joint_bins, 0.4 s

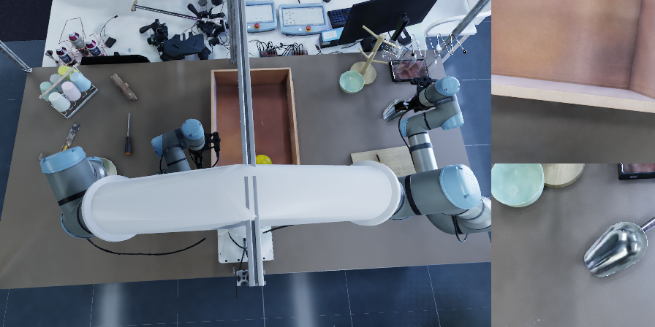R joints 91 -95 100 -80 137 11, 490 -787 241, 17 5 -99, -3 -100 -5, 88. L joints -30 -122 -126 -61 -109 17, 330 183 222, 0 5 -100, -100 -8 -1, 86. Camera -170 -5 1633, 31 -1 -95, -6 -100 0

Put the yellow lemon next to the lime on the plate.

128 128 128 128 128 128 255 128 128 128 128 128 128 250
